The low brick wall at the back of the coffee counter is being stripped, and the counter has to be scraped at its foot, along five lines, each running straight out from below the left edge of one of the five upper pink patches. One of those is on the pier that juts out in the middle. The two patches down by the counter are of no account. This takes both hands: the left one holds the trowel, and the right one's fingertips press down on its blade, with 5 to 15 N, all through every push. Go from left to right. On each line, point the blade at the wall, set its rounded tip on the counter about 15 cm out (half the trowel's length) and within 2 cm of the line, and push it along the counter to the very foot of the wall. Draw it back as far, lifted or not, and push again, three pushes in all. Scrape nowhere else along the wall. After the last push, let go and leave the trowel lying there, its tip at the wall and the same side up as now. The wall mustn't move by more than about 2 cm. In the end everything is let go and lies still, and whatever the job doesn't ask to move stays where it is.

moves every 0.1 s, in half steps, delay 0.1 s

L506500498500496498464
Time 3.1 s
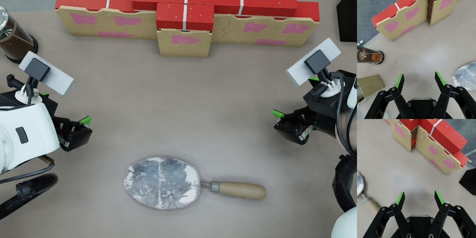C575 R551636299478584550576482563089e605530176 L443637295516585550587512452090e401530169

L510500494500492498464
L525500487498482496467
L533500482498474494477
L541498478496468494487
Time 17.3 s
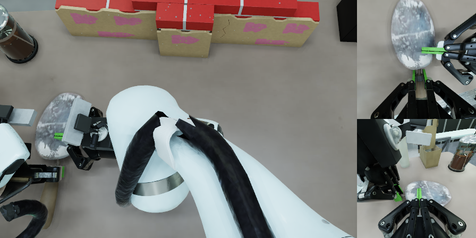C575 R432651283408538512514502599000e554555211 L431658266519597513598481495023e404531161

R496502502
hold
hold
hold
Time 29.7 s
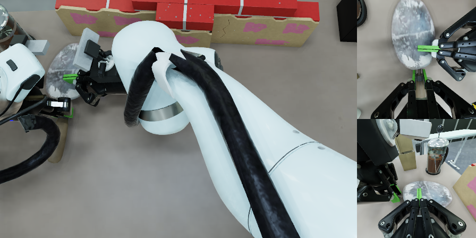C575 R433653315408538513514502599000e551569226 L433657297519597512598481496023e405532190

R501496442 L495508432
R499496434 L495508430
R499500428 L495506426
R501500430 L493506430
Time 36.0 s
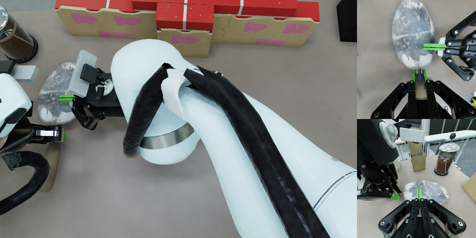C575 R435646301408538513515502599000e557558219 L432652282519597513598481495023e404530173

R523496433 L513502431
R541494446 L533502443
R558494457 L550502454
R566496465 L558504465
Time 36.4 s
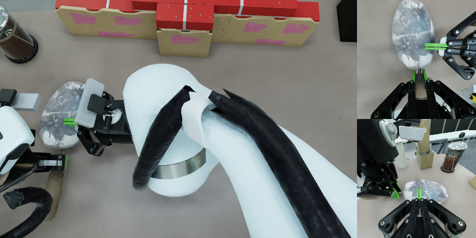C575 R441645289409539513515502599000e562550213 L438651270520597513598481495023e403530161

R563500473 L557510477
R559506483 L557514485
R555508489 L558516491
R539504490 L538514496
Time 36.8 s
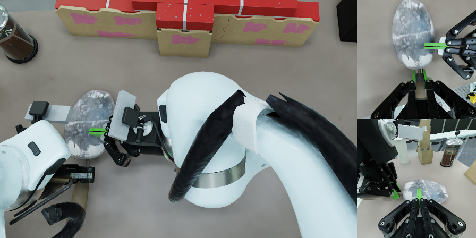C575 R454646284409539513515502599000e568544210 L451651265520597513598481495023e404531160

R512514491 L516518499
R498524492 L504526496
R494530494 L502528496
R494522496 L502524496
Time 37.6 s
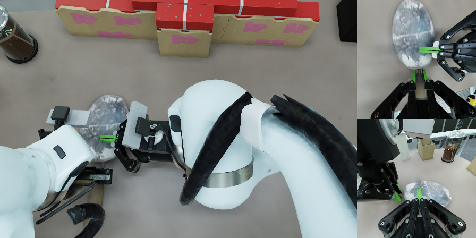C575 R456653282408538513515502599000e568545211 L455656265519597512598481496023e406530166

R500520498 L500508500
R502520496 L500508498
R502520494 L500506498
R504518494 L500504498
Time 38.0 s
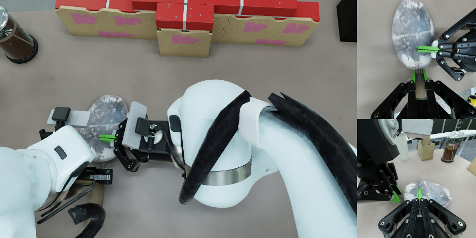C575 R455653283408537513515502599000e567546212 L455657265519597512598481495023e406530167

R504518494
R504518494
R504518494
R504516494
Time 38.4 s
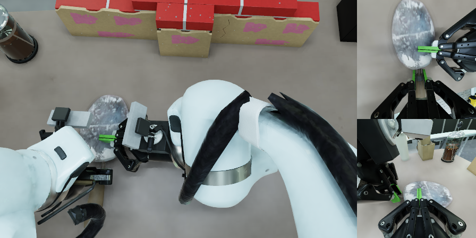C575 R455653283408537513515502599000e567546212 L455658265519597513598481495023e406530167

R504516494
R504516494
R504516498 L500500502
R504516502 L502500506
R505516512 L501500516
R505516518 L501500526
R505514522 L500498532
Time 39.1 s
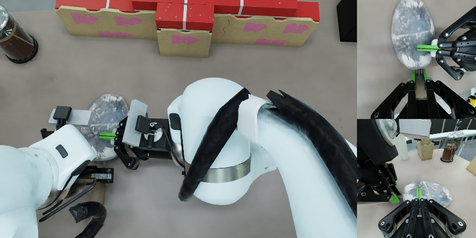C575 R456654285408537514515501599000e567547213 L455658266520597512598481495023e406530169

R505514522 L498498532
R505512520 L501496530
R505512520 L500496532
R505512522 L500496532
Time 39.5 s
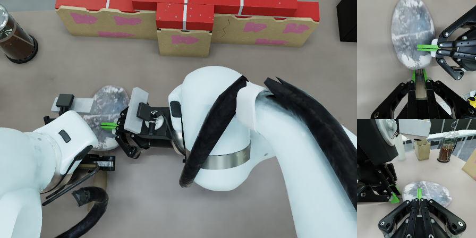C575 R456654290408537514515501599000e566548215 L456658271520597512598481495023e407530174

R505514522 L498498532
R505514520 L498498532
R505512520 L499496530
R505512520 L498496532
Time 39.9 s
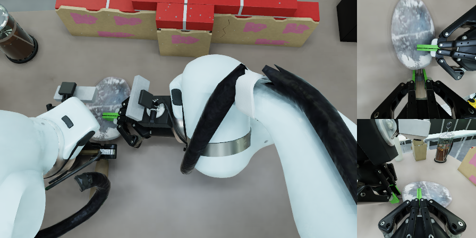C575 R456654296408537514515501599000e565550218 L456658277520597512598481495023e408530179

R505512520 L498496532
R505514520 L498498532
R505514520 L498498532
R503512520 L498496532
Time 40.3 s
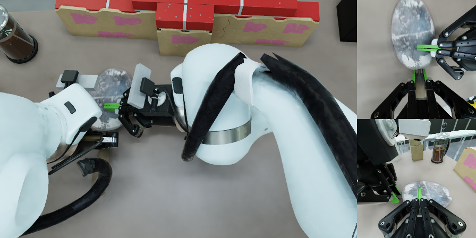C575 R457654301408537514515501599000e565552220 L457658282520597512598481495023e409531184

R503512520 L498496532
R505512520 L499496530
R505514520 L499496530
R505514520 L498496532
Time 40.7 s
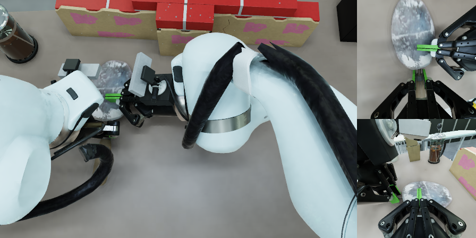C575 R457654306408537514515501599000e564554222 L457658288520597512598481495023e409532188

R503514522 L498496532
R505514520 L498498532
R505514520 L499498530
R505514520 L499496530
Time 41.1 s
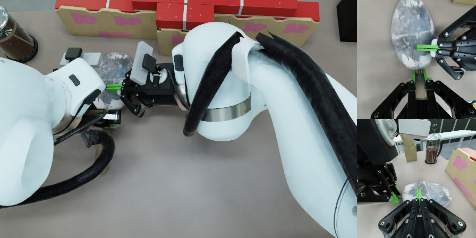C575 R458654312408537514515501599000e564556225 L457658293520597512598481495023e409533193

R503512520 L497496532
R503512520 L497496530
R505514516 L499496526
R504514510 L497496522
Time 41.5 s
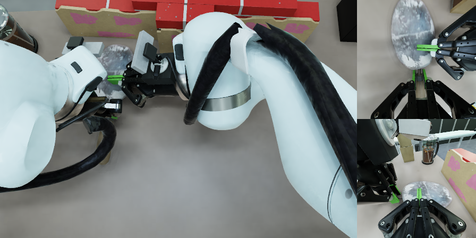C575 R458654317408537514515501599000e563558227 L458658298520597512598481495023e409534197

R504514508 L497496518
R504514506 L497498518
R504514506 L497498520
R504514502 L497498518
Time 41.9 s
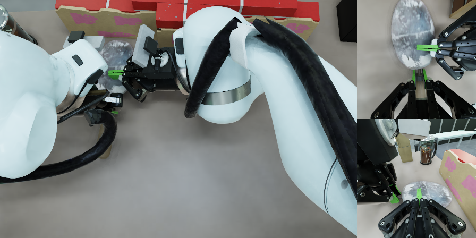C575 R458654320408537514515501599000e563560228 L458658301520597512598481495023e410535199

R502512496 L495496514
R502512492 L496496510
R502514492 L496496508
R502514492 L496496508
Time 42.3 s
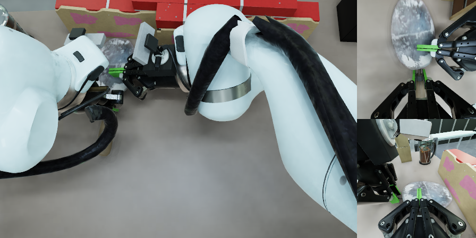C575 R458654321408537514515501599000e563560229 L458658302520597512598481495023e410536200

R502514492 L496496508
R502514492 L496496508
R502514492 L496496508
R502514492 L496496508
R502514492 L496496508
R501504478 L495496488
R502494466 L494496466
R501492444 L493496440
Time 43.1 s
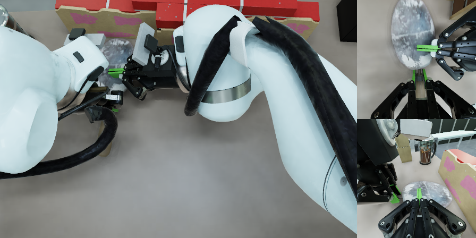C575 R458654319408537513515502599000e563559228 L458658301520597512598481495023e410535199

R501494440 L493498426
R501496446 L493504430
R501498442 L491504434
R499496434 L493504432
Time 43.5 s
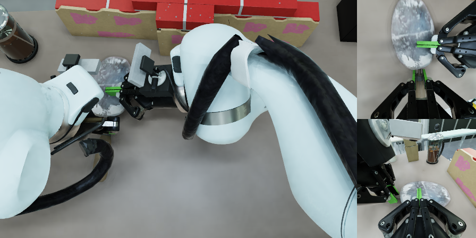C575 R457653308408538513514502599000e564554223 L457657288520597512598481495023e409532187

R499498428 L493502428
R499500430 L493502434
R501500430 L491502440
R499502428 L491504440
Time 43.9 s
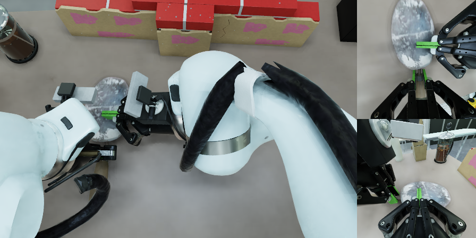C575 R456653294408538513514502599000e566549217 L456657274520597512598481495023e407530176

R500498456 L494504460
R501504470 L495502472
R503512472 L497502478
R503518472 L497502478
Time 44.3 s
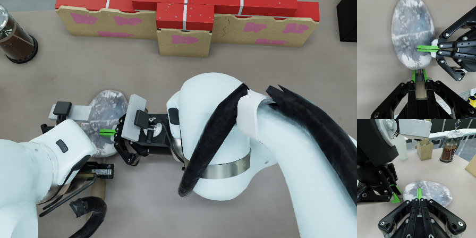C575 R456653285408538513515502599000e567547214 L455658266520597512598481495023e406530169

R503516486 L498498492
R504516500 L500496506
R506516504 L500498510
R505516512 L501498518
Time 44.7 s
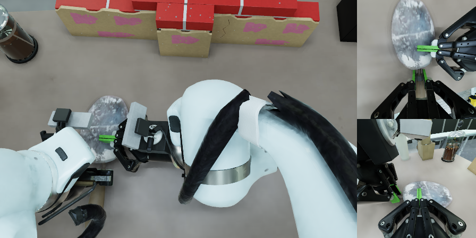C575 R455654283408537513515502599000e567546213 L455658265519597512598481495023e406530168

R507516518 L501498526
R507516522 L501498530
R505516520 L501498530
R505516520 L499498528
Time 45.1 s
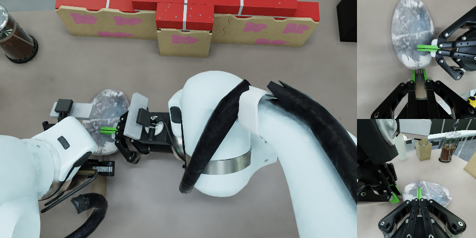C575 R456654288408537514515501599000e567548215 L456658269520597512598481495023e407530172

R505516520 L499498530
R507516520 L501498530
R507516520 L501498530
R505516520 L499496530
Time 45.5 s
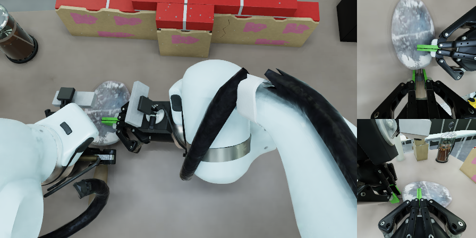C575 R456654293408537514515501599000e566549217 L456658274520597512598481495023e408530177

R505516520 L499496530
R505516518 L499496528
R507516518 L501498528
R505516518 L501498530
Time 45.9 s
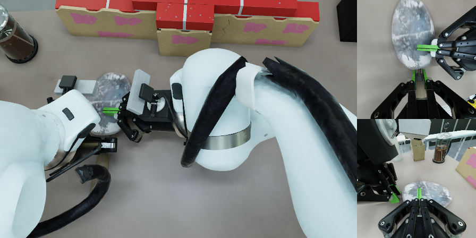C575 R456654298408537514515501599000e566551219 L456658280520597512598481495023e408531181

R505516520 L501498530
R505516520 L499496530
R505516518 L499496528
R505516518 L499496528
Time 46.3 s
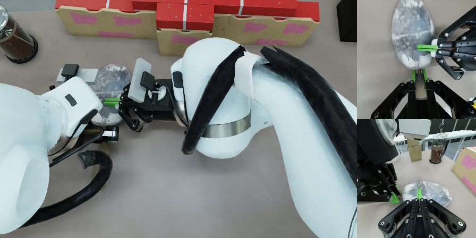C575 R457654304408537514515501599000e565553222 L457658285520597512598481495023e409532186

R505516520 L501498528
R505516520 L501498530
R505516520 L501498530
R505516518 L499496528
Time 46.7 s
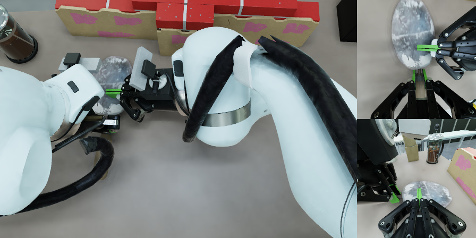C575 R457654309408537514515501599000e564555224 L457658291520597512598481495023e409532191

R505516518 L499496528
R505516520 L499496530
R505516520 L501498530
R505516518 L499498528
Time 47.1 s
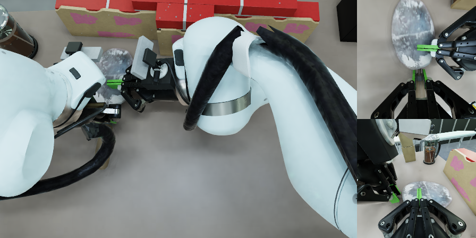C575 R458654315408537514515501599000e564557226 L457658296520597512598481495023e409534195

R505516512 L499498522
R504516508 L499496518
R504516506 L499498518
R504516506 L499498518
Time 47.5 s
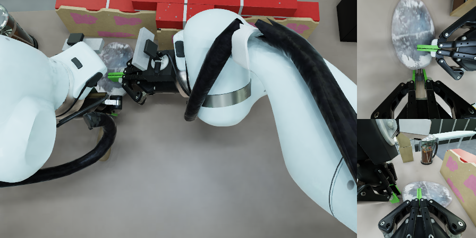C575 R458654319408537514515501599000e564559228 L458658300520597512598481495023e410535198

R504516506 L499498518
R504516500 L497496514
R502516494 L498496510
R502516492 L498498508
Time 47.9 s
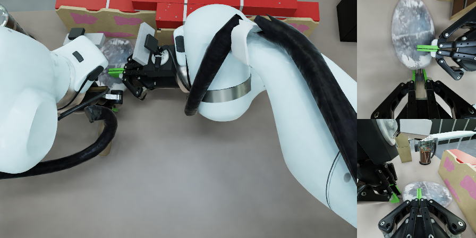C575 R458654321408537514515501599000e563560229 L458658302520597512598481495023e410535200

R502516490 L498498506
R502516490 L498498506
R502516490 L498498506
R502516490 L498498506
R502516490 L498498506
R502516490 L498498506
R502516490 L498498506
R503506478 L497498486
R502496468 L496498466
R501494446 L493498438
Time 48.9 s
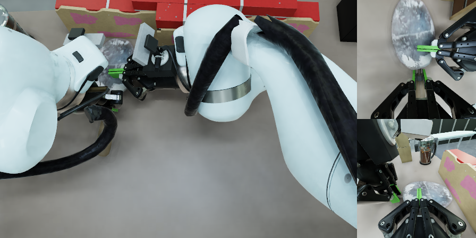C575 R458654319408537513515502599000e564559228 L458658301519597512598481495023e410535198

R501494440 L493498426
R501496446 L493502428
R501496442 L493504430
R499496434 L493506430
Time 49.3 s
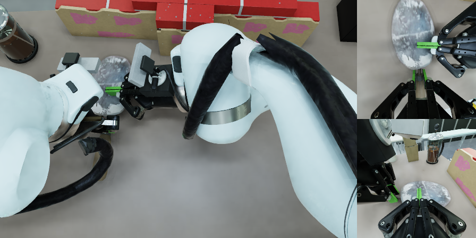C575 R457653308408538513514502599000e565554223 L457657288519597512598481495023e409532187

R499500426 L493504426
R499500428 L493504432
R499500432 L493504436
R501500428 L493504438
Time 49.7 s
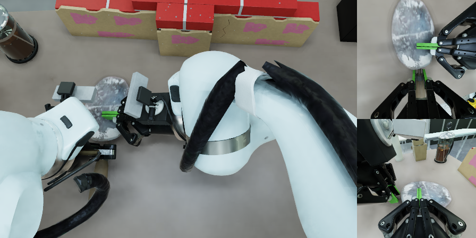C575 R456653294408538513514502599000e567549218 L456657275520597512598481495023e407530176

R502500456 L494504458
R502506468 L495502470
R501512472 L495504474
R501518472 L497504478
